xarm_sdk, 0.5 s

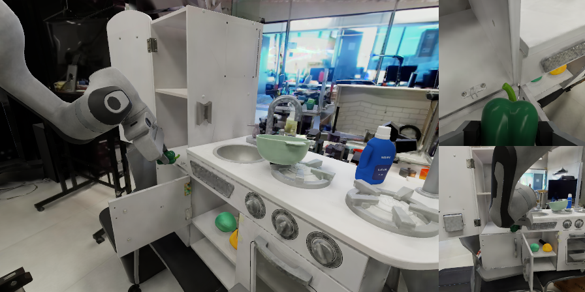R 651 218 235, 41 -32 -86, -67 -74 -4, 43. Camera 245 -278 484, 77 55 -32, 59 -81 3
arm.set_servo_cartesian([651.5, 217.6, 234.8, -177.2, -31.0, -43.7])
arm.set_gripper_position(467)

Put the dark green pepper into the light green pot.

arm.set_servo_cartesian([596.7, 84.0, 330.1, -189.0, -11.5, -30.4])
arm.set_gripper_position(421)
